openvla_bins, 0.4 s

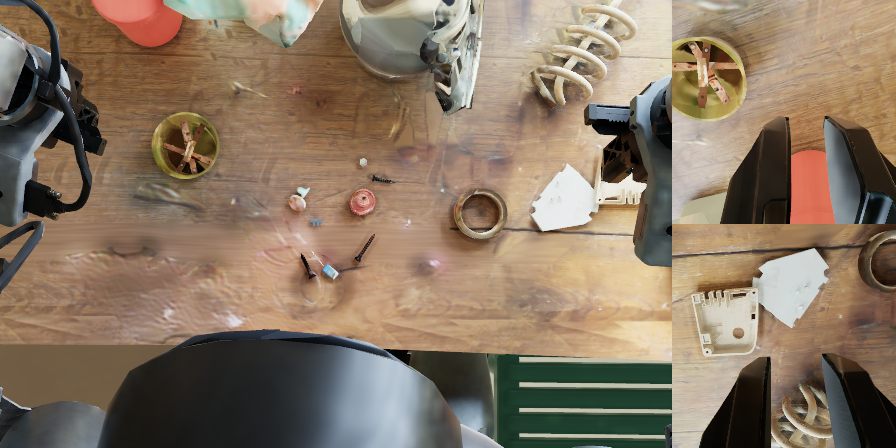R 220 -41 564, -1 24 97, -100 -9 2, 19. L -209 -85 598, 2 5 100, -93 -35 4, 14. Camera 705, -1 -4 -100

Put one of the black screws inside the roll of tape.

128 128 128 128 128 128 55 114 124 116 128 128 128 44
